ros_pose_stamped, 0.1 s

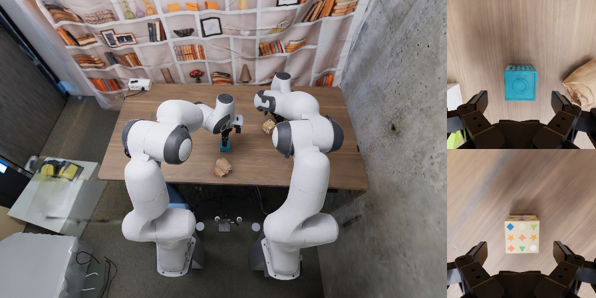R 662 -239 102, 0 0 -100, -77 -64 0, 85. L 519 25 102, 0 0 -100, -100 4 0, 83. Camera -185 13 1197, 50 2 -86, 2 -100 0
right_pose: {position: {x: 0.6623, y: -0.2387, z: 0.1024}, orientation: {x: 0.906, y: -0.424, z: 0.000, w: 0.000}}
right_gripper: {position: 0.0849}
left_pose: {position: {x: 0.5189, y: 0.0250, z: 0.1019}, orientation: {x: -0.693, y: 0.721, z: -0.002, w: 0.001}}
left_gripper: {position: 0.0833}

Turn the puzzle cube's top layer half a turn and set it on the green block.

right_pose: {position: {x: 0.6622, y: -0.2385, z: 0.1025}, orientation: {x: 0.906, y: -0.424, z: 0.000, w: 0.000}}
left_pose: {position: {x: 0.5177, y: 0.0255, z: 0.0909}, orientation: {x: -0.693, y: 0.721, z: -0.001, w: -0.002}}
left_gripper: {position: 0.0785}
